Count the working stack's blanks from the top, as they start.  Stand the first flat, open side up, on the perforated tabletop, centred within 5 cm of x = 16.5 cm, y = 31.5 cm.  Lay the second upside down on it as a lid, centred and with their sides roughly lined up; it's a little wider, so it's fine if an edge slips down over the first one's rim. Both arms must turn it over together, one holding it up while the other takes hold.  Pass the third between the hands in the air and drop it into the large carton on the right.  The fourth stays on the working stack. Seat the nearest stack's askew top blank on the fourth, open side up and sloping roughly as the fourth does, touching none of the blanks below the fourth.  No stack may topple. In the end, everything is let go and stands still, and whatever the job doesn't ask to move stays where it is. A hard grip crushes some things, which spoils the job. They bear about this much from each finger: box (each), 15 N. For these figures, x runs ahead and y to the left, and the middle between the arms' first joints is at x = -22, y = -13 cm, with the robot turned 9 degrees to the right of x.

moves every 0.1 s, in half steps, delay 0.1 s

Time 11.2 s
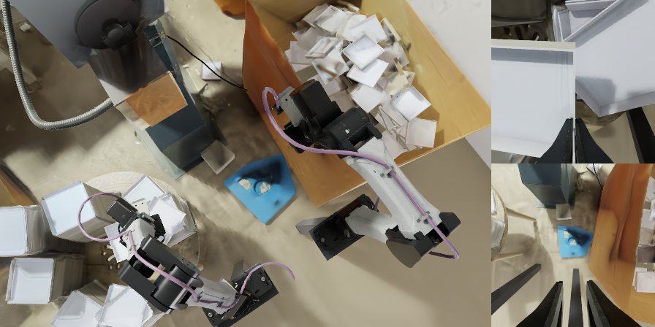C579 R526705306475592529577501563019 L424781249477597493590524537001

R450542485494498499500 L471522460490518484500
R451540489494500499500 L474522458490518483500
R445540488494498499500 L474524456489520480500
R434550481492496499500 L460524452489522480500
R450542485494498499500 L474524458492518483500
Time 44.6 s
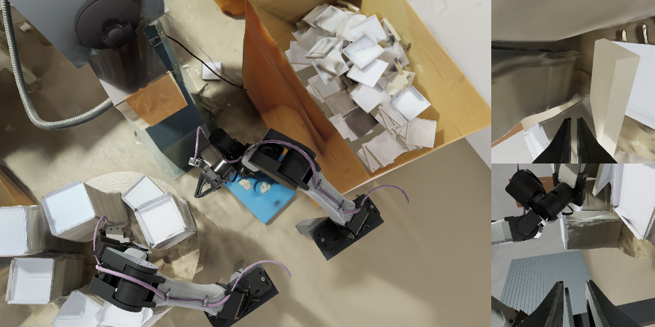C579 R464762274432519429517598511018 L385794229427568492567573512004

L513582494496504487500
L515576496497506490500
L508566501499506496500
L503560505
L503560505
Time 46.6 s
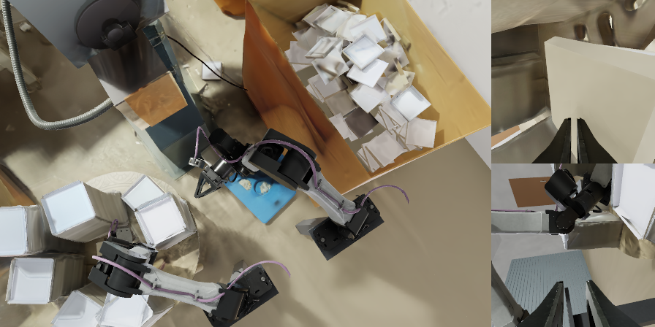C579 R464762274432519429517598511018 L386817227429570491569571511004

L512526504
L512526504
L512524504
L510516503
L506508503
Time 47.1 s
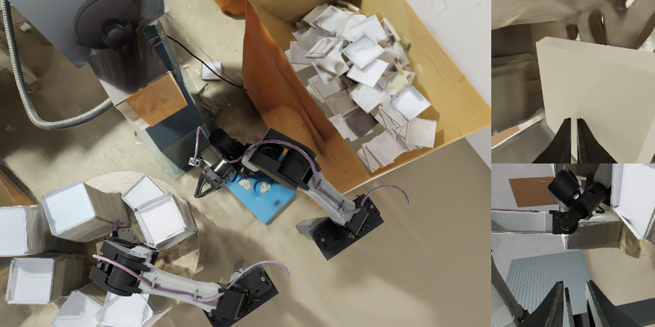C579 R464762274432519429517598511018 L387819227430570491570571511004

L504504503
hold
hold
hold
hold
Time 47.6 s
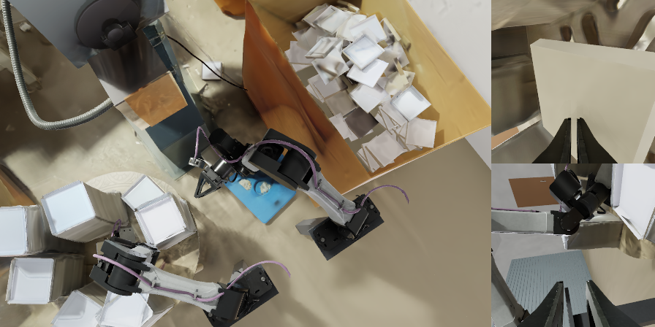C579 R464762274432519429517598511018 L388820228430571492570570510004

hold
hold
hold
L503456505503498492512
L507414507506498487512
L512394516515498476507
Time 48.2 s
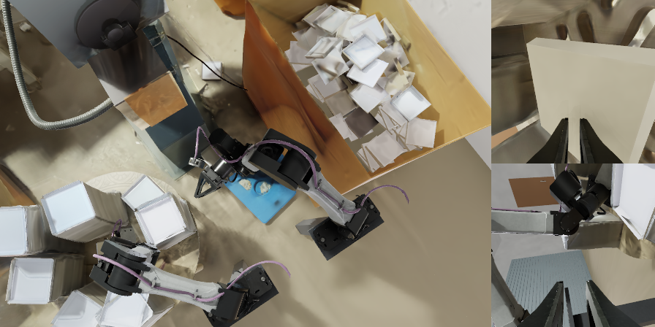C579 R464762274432519429517598511018 L390819227432573492573568509012

L503388525524496471500
L511416522528494461500
L537448513527492449500
L548462505526492441500
L550460503528492441500
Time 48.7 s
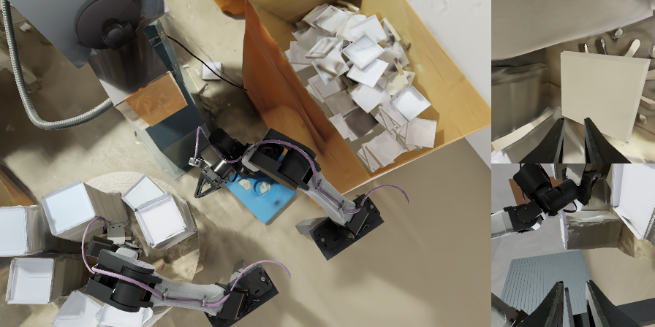C579 R464762274432519429517598511018 L390801232446584502583553516015

L548454507530492444500
L549450511530492444500
L552454515530494444500
L558456518530494444500
L562460521530494444500
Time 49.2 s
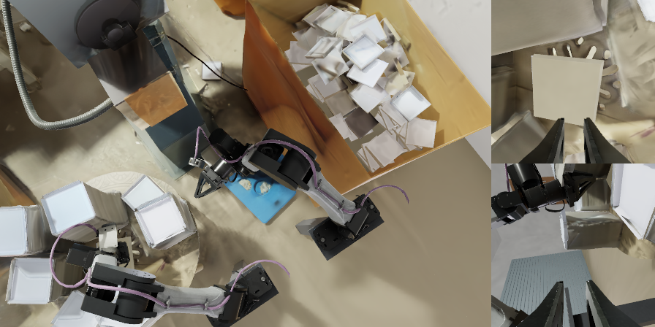C579 R464762274432519429517598511018 L394795234474595515595521524015

L567464523530492444500
L575476529530492442500
L582490532531492440500
L592506535529492435500
L594508537529492435500
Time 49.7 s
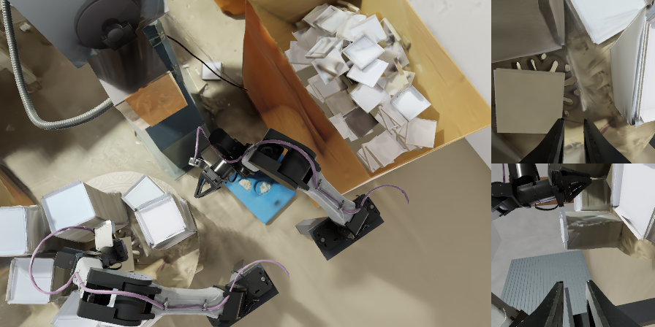C579 R464762274432519429517598511018 L401790239501595531596491527015

L586504538526492441500
L576498537525492449500
L564494533520492454500
L549490525517492464500
L537492521512494473500
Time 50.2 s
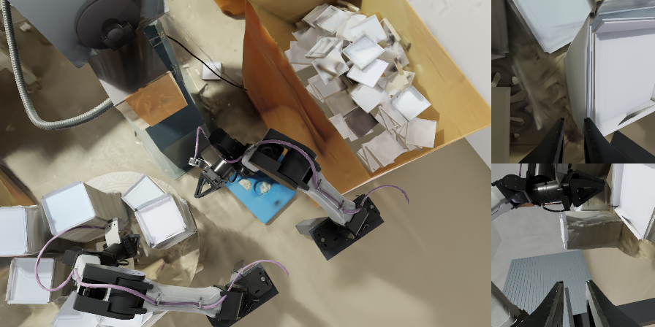C579 R464762274432519429517598511018 L411794244525587543589462526015

L534494517507496481500
L528498516504496484500
L526502514504496484500
L525506511504496486500
L523508511504496488500
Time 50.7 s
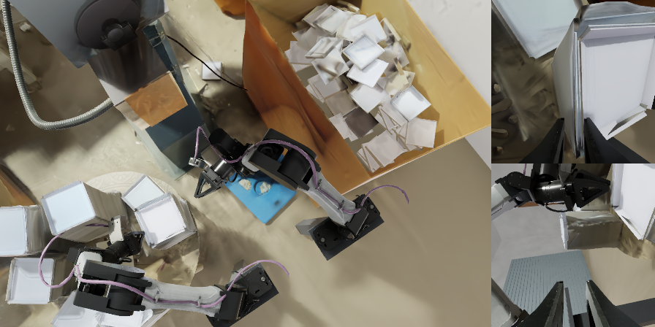C579 R464762274432519429517598511018 L414795247529584546586456525015

L518504513503496490500
L517500510503496490500
L517496506503496490500
L518496504501494490500
L518494502501494490500
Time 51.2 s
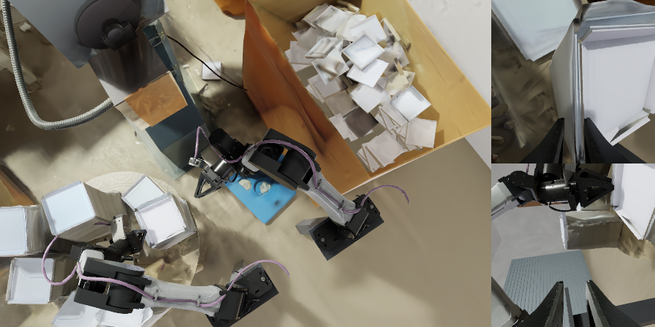C579 R464762274432519429517598511018 L414797248529584546586456524015

L518494502502496488500
L516492502503498490500
L514492502501498492500
L510494499501498494500
L506496499
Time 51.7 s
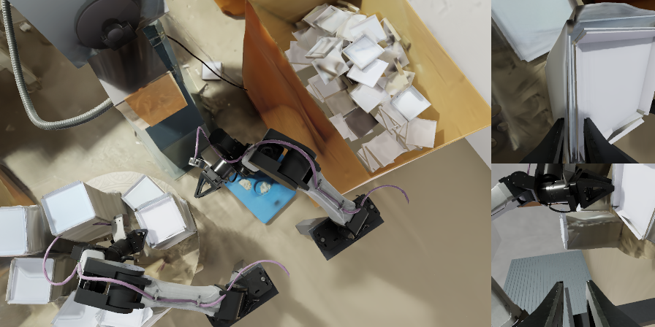C579 R464762274432519429517598511018 L416796248531582548585453526015

L506498499
L502500498
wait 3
L502498500498498500500
L504498501496496497500
hold
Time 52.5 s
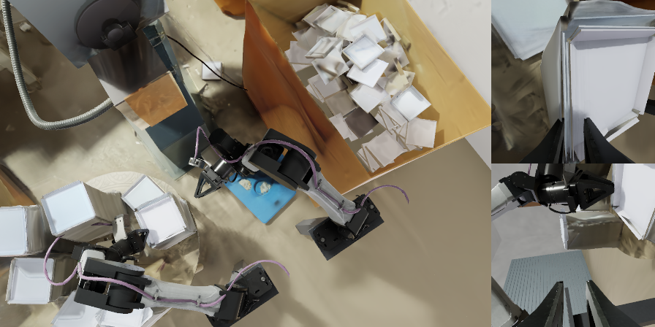C579 R464762274432519429517598511018 L417796248533582548583451527015

L498496502
L495496503
L495496503
L496496501
L496496501
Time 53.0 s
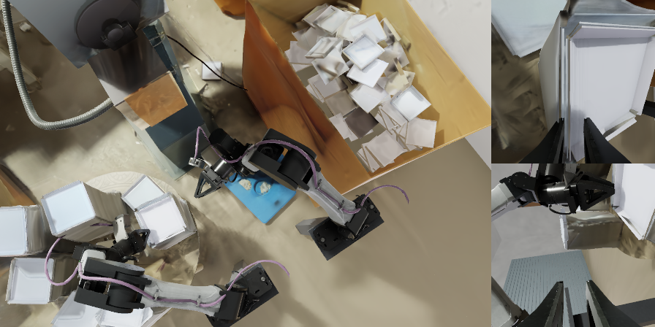C579 R464762274432519429517598511018 L417796248533582547582450528015

L496496501
L496496501
L496496501
L496496499
L494496499
L494496499
L494496499
L494496499
L496494499
L496494499
L496496499
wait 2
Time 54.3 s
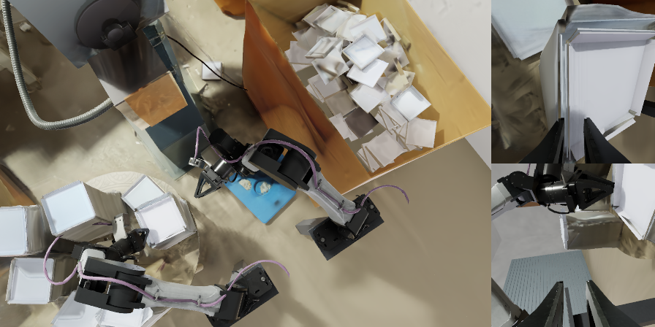C579 R464762274432519429517598511018 L417795249533582547583451528015

hold
L500502498
L500504498
L500504498
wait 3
L502504502
L505504505500502500500
L507504509
L509504511500504500500
L507504509
L503504505
L504506503
L503510505
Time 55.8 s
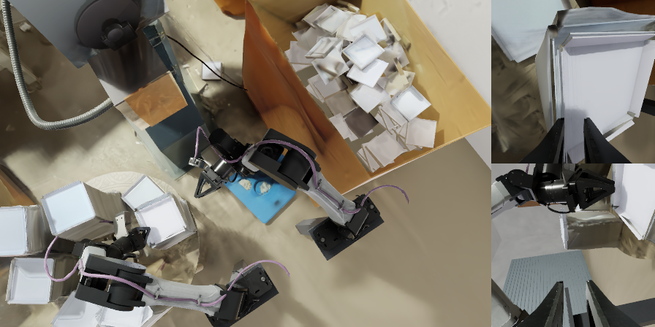C579 R464762274432519429517598511018 L418796250533582546583451527015

L505512507
L507516509
L507518509
L509520507
L509520505
L510520503
L510518501
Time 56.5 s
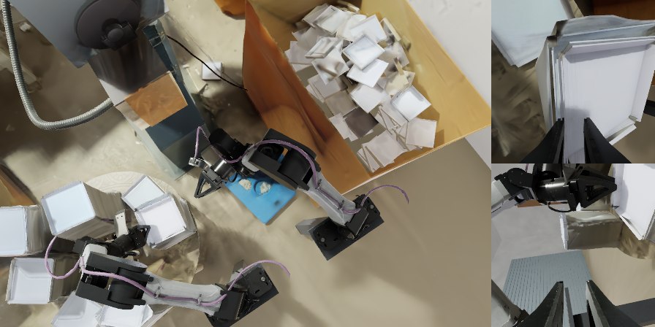C579 R464762274432519429517598511018 L418796252532583546584452526015

L510518501
L512518500
L512518500
L506520499501502496490
L500520498501502496490
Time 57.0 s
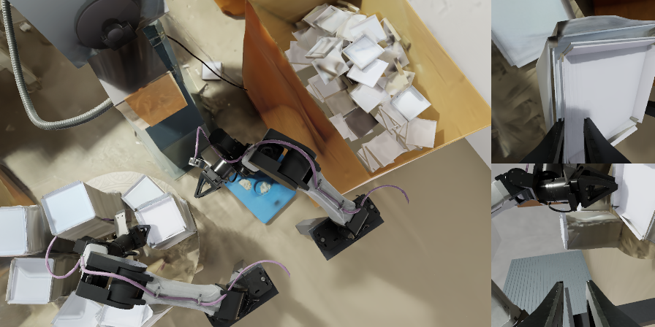C579 R464762274432519429517598511018 L418797252532583546584452527012

L496514497
L494506499
L492488497
L489474494
L493446489
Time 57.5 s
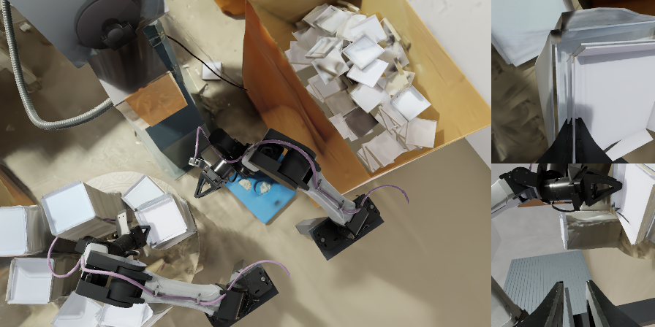C579 R464762274432519429517598511018 L418798252534582546583451527001

L496418483
L494422485
L489438488503502506500
L491466491
L501480492
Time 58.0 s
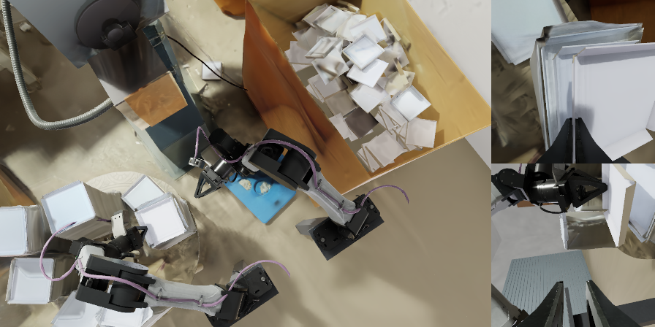C579 R464762274432519429517598511018 L418791251534582546583451526001

L499480494
L495480493
L493480495
L492484497
L496490499
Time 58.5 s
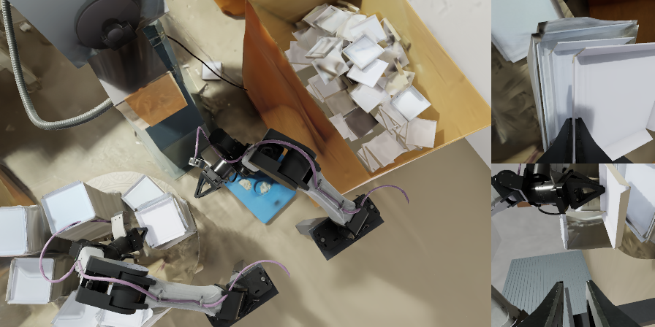C579 R464762274432519429517598511018 L418789250534582546583451525001

hold
hold
hold
hold
R506498497509504495508 L514476502
R511498493516510490508 L528448504
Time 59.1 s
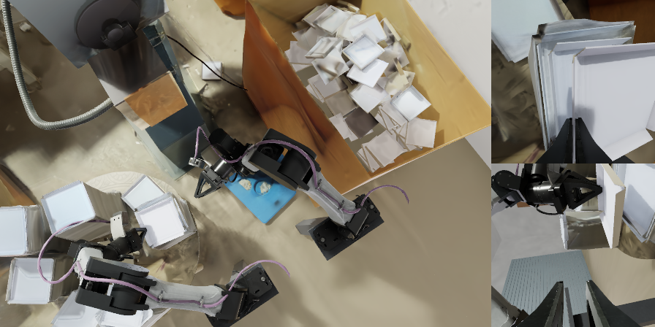C579 R464762274432520429517598511020 L418788250534582546584451525001

R516496490520514485505 L537426507
R516496488525516483500 L549430513497498506500
R516502490527518481500 L564446517495496505500
R517508492527518480500 L576462517493496505500
R517510494527520480500 L570476518492494511500
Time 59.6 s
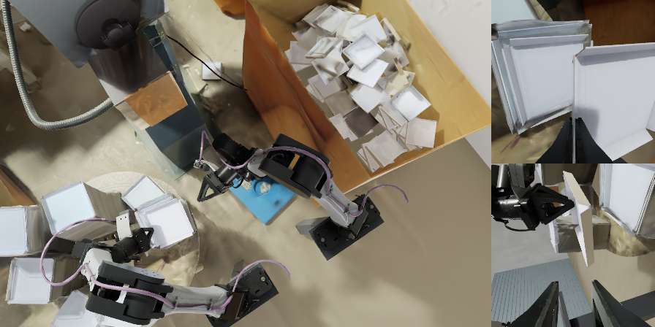C579 R467760271430533437527594520026 L429774250533583545585453525001

R517510496527520480500 L564484519492494517500
R517508496527518481500 L558490522493492519500
R510508501520514485500 L531498521496492516500
R514508502525518481500 L502504516498490512500
R521508497530522476500 L482510512499492508500
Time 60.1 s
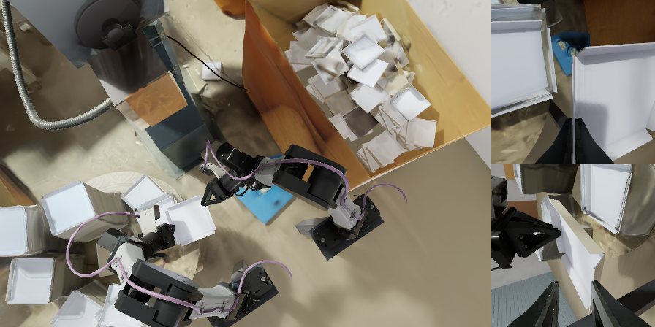C579 R469759268429549450538587530026 L445769252528587541588460526001

R530506490534526472500 L483510508499494506500
R527504492536530471500 L489508507499496504500
R528510502534532470500 L489508507
R527514508530532470500 L491508507
R527516512526530473500 L493506507
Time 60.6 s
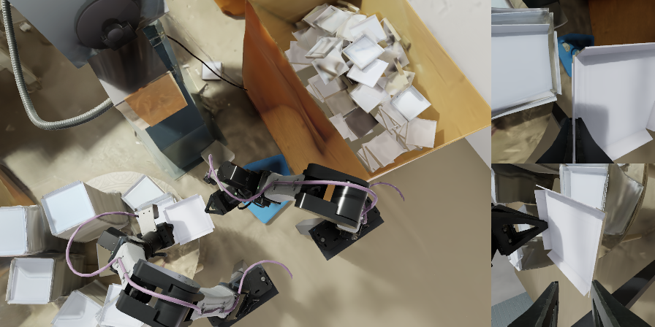C579 R473758262432566469553574542026 L444770253525588541588462529001

R522516515517524478500 L497506506
R522516513517522480500 L499506504
R523514509517520482500 L500506500
R524508503519520482500 L502504498
R522504503519520482500 L502504498
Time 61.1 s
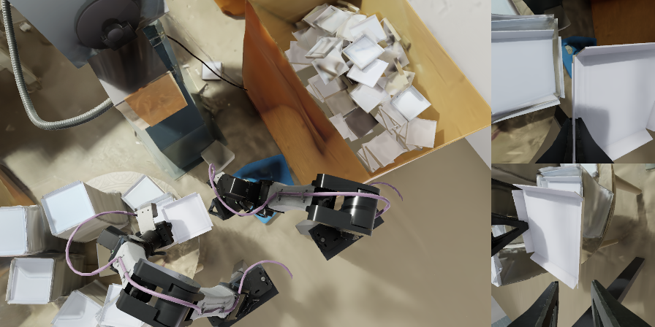C579 R475759261437576485564562545026 L443770254523588542588463529001

R519506509514518486500 L502504498
R514508514510514489500
R510506516505512495500
R506504513503508496500
R505502511502508498500
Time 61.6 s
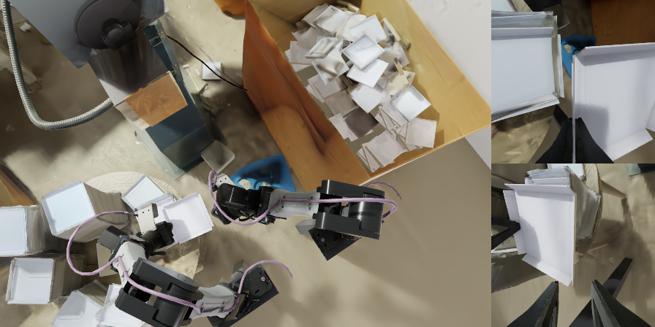C579 R477760260441581492570555546026 L443771253524588541588463529001

R505502509502506498500
R503502506
R503500505
hold
hold
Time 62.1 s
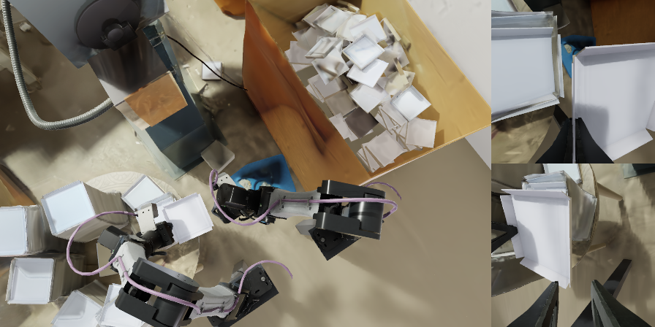C579 R477760261442581495571554544026 L443771253524588541588463529001

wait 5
R482514500498502500500
R466526499
R454532500
R450530499
R454520498501502506500
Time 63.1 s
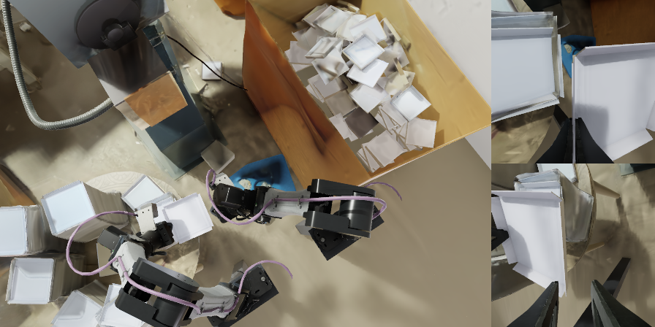C579 R475764262444583495573553543026 L443771253524588541588462529001

R462512497501502506500
R468512498
R468512498
R470514498
R470516498
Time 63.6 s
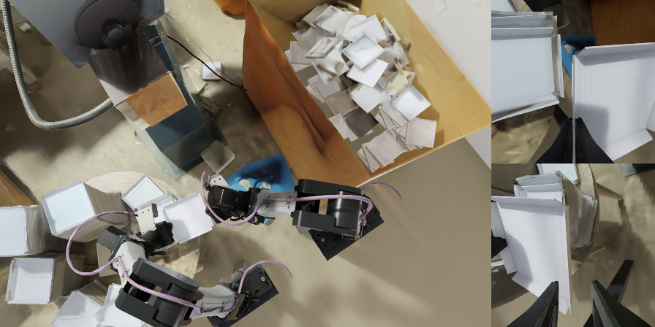C579 R471767261443582495574553542026 L443771253524588541588462529001

R472516496
R470516496
R474512496
R478508497
R482504498
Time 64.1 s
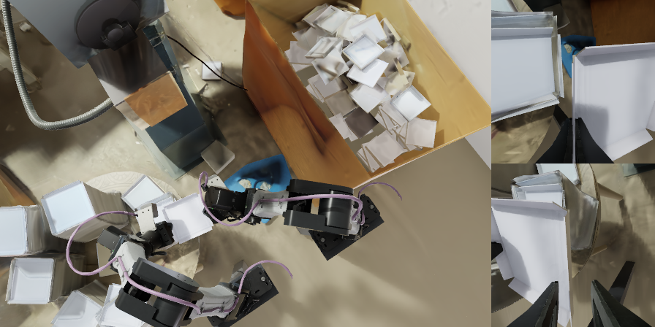C579 R469769261443582495574553542026 L443771253524588541588462529001

R482504498
R484506498
R486504498
R492502499
R496500499500500502479
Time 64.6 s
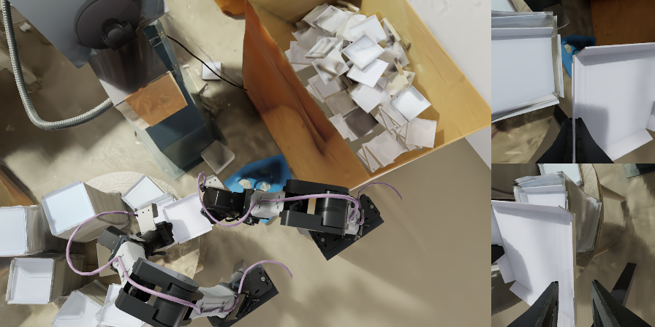C579 R467770261442581496573554542026 L443771253524588541588462529001

R498500500500500500479
R500502500500500500491
hold
hold
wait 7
L502500500502500500515
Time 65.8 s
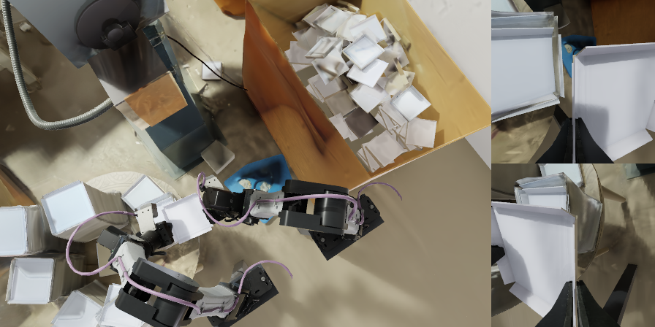C579 R467770261442581496573554542003 L443771253523588541588463530001

L502500500502500500515
L502500500500500500509
hold
hold
hold
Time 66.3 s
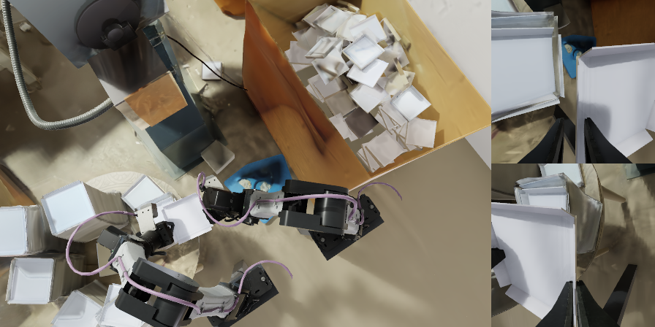C579 R467770261442581496573554542002 L443771253523588541588463530016

L495482491
L490464483
L480452469491490505500
L467444463482482512500
R526498518500504498500 L464454465477478517500
R553498538501508496500 L463468465473476517500
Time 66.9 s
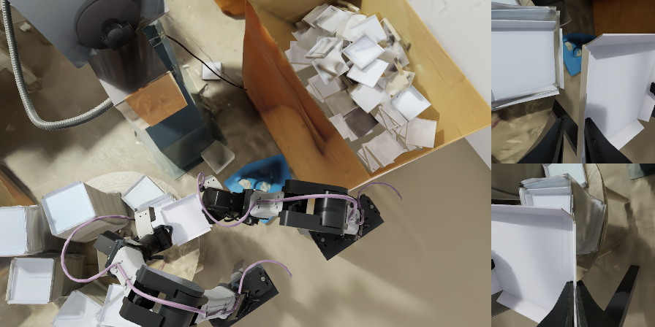C579 R465769261440580495571556543001 L443766250522589539587464533016

R581500554499512492500 L459480464471474518500
R579506555502514488500 L456488470475478521500
R589514569502518484500 L440492463470476528500
R604524581505524480500 L423494455465474536500
R622526596505528476500 L413494446460470541500
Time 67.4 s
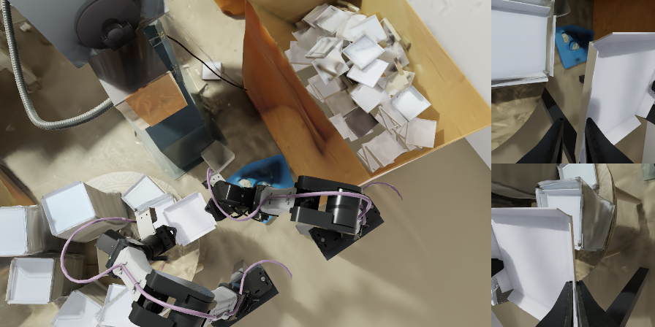C579 R470763262433574490564564543003 L447762249526590535581460543017

R610534592506530473500 L402496446463474545500
R599546586507534467500 L389500444465476552500
R615556601509540463500 L373504438460474557500
R613558600509542461500 L371506438460476557500
R608558598511544461500 L369508439462478559500
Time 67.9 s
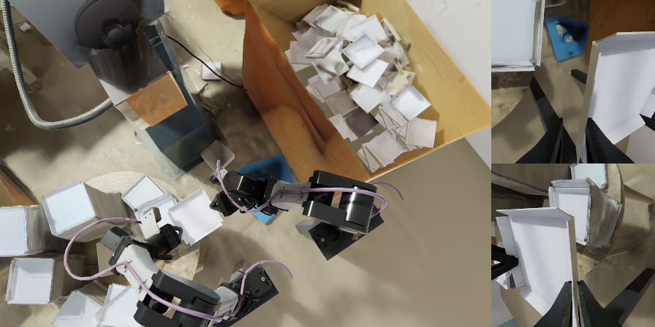C579 R474759264429568484557570544004 L452759250530590532576457549018

R600566597512546457500 L359510438463480564500
R598570596512546455500 L355510440465482566500
R598570596512546455500 L355510440465482566500
R598570596512546455500 L355510440465484566500
R598570596512548455500 L355510440465484566500
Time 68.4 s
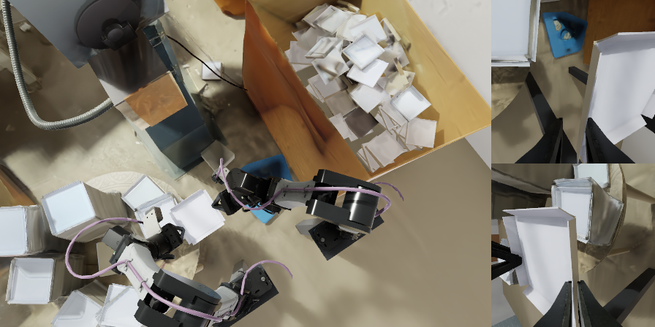C579 R476758264428567483555571544004 L453759249532590531575456550018

R598570594512548455500 L355510440465484566500
R598570594512548455500 L355510440465484566500
R598570596512548455500 L355510440465484566500
R598570596512548455500 L355510440465484566500
R598570596512548455500 L355510440465484566500
R598570594512548455500 L355510440465484566500
R500500500500500500500 L500500500500500500500
hold
R503504506 L494500497
R505504507 L493502495
R505504507 L491504495
R505504509 L491504495497500504539
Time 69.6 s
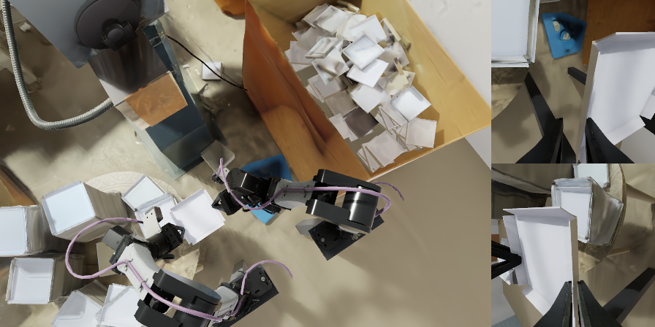C579 R476758264428567483555571544004 L453759250532589532574456550018

R505504509 L491504495497500504539
R503502506 L493502495497500504521
R504502503 L497502495
L496502497
hold
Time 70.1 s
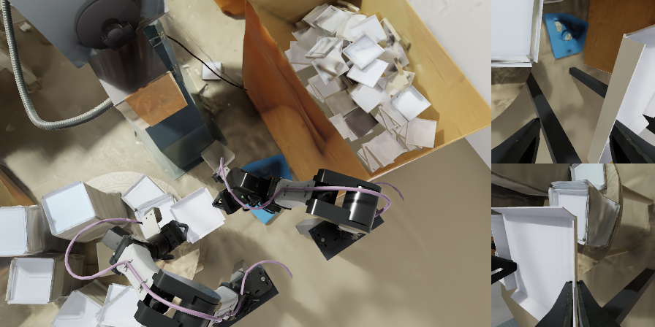C579 R476758265428568484557570544003 L452759249531590531574457551056

L498484498
L500468498
L501452496
L499436496
L493428489
